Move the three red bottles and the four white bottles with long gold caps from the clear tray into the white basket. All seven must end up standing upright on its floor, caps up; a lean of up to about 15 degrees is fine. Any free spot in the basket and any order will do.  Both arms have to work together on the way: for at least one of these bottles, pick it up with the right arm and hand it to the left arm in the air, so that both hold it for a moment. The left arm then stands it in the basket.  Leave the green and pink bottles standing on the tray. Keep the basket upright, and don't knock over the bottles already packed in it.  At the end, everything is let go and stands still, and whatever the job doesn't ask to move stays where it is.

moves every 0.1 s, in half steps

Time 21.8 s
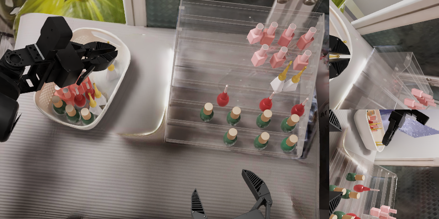C570 R524721299464523590593501537094e598698175 L473729365571554544552501415006e403692256

L504500498500500498510
L502500500500500500507
hold
hold
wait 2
L502484500
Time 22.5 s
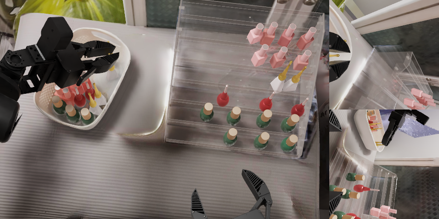C570 R524721299464523590593501537094e598698175 L473729364571554544552501415014e403692256

L502470500
L504436502
L502412502
L546418496502504500500
L587438488500508502500
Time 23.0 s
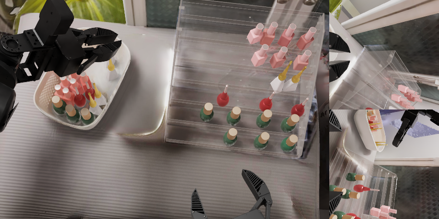C570 R524721299464523590593501537094e598698175 L478714364571555543552501414014e404689260

L623464478498512502500
L627476477498512504500
L627484477498512504500
L625482478500512504500e578506542
L625484478498512504500e584502540
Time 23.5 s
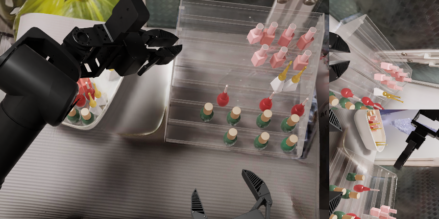C570 R524721299464523590593501537094e598698175 L509709358573559536543501410014e420689271

L627484475496514504500
L623484480498512504508
L621486480498510504508
L623488476498510504506
L623486478498512504500
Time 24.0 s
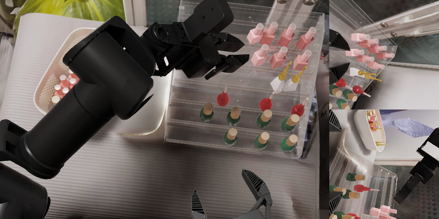C570 R524721299464523590593501537094e598698175 L541706353574562527534500406021e442685280

L609488480498510504500
L595490485498508504500
L568494489498506504500
L546496492e527468515
L520498499e505478510
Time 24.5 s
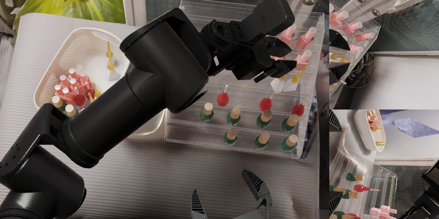C570 R524721299464523590593501537094e598698175 L560703349574564522529499404021e456678284

hold
hold
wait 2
L506510502
L514520503
L520526503
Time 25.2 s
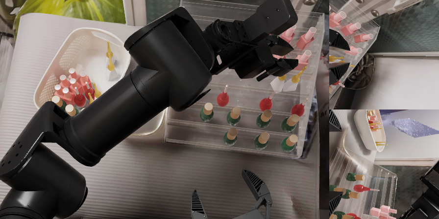C570 R524721299464523590593501537094e598698175 L562706350573564523529500404021e457677284

L522528501e506486506
L516524503
L510518505
L506512504500502502479
L506502498500502502479
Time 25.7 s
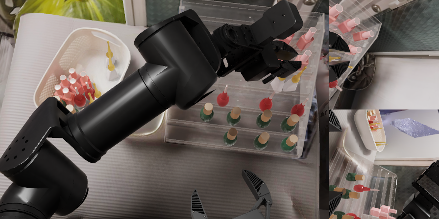C570 R524721299464523590593501537094e598698175 L564710352573565522529500404010e458674285

L504498498500500500486
L504498496500500500495e494492504
L504498496500502500495e496492504
L500498502502502500495
hold
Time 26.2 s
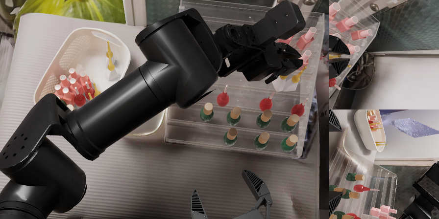C570 R524721299464523590593501537094e598698175 L565710351573564522528500404006e457673286

hold
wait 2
L498486498
L498470500
L500432502
L500404502
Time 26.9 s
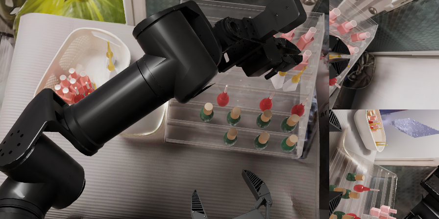C570 R524721299464523590593501537094e598698175 L564703351573565522529500404006e456670287

L476392503502496498495
L454394502502494498495e459452518
L412438510502490498495e422484510
L383478516504486500495
L374506508500484498495
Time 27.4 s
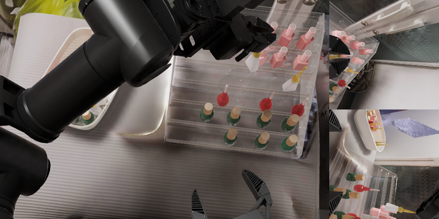C570 R524721299464523590593501537094e598698175 L544688353571565529537500407006e442666289

L380504504500484498495
L378504506500484498495
L378504506500484498495e406516471
L376508506500484500495e406512465
L376508508502484500495
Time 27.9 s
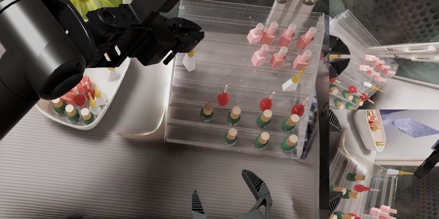C570 R524721299464523590593501537094e598698175 L512690355566564538550500413006e418672281

L378514508502484498495
L378520508500484498495
L378524506500486500495
L378524506500486500495
L390522508500486500495
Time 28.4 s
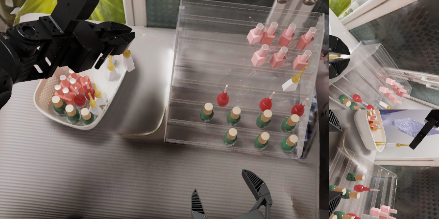C570 R524721299464523590593501537094e598698175 L481696357561564547561500421006e399674268

L402520507500486500495
L432514503500490500495
L454510500500494500495
L482502499
L492500500
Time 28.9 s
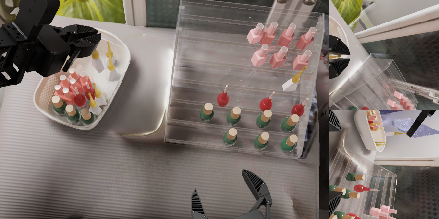C570 R524721299464523590593501537094e598698175 L467699358557564551566500425006e392673260

hold
hold
hold
L500512500
L500526500
L500554498
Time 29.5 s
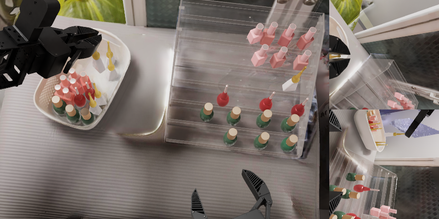C570 R524721299464523590593501537094e598698175 L467702358558563552566501425006e391674259

L500574496
L500590494
L500590494
L500586494
L502578494e513534485
